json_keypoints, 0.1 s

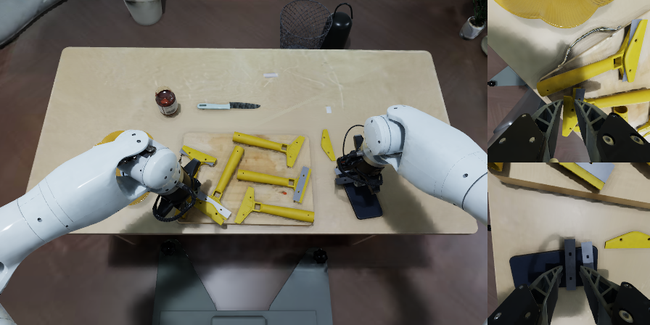R 470 -282 36, 1 -1 -100, 97 23 0, 27. L 364 136 67, 0 -21 -98, 88 -46 10, 17. Camera 154 11 851, 38 1 -93, 6 -100 2
{"right": {"points": [469.2, -281.2, 155.9, 447.2, -287.8, 35.8, 492.7, -276.9, 36.0]}, "left": {"points": [364.8, 161.5, 183.9, 380.5, 127.8, 68.4, 348.1, 144.8, 64.8]}}

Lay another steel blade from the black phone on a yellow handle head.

{"right": {"points": [469.2, -281.2, 153.1, 447.0, -287.9, 33.0, 492.6, -276.8, 33.1]}, "left": {"points": [369.3, 160.4, 182.3, 383.2, 127.4, 66.6, 354.2, 142.5, 63.5]}}
